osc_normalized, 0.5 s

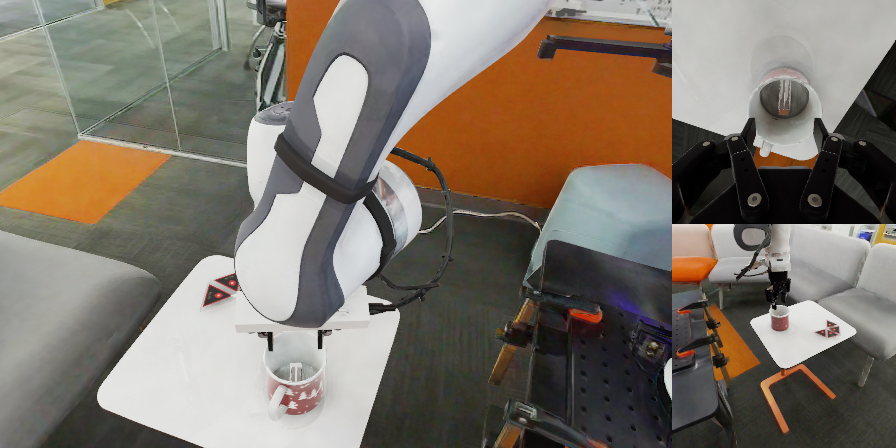R 495 73 121, 0 0 -100, -88 -48 0, 63. Camera 312 412 632, 29 -73 -61, -91 -40 5

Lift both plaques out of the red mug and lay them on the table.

[0.000, -0.001, -0.119, 0.002, 0.003, -0.001, 0.23]
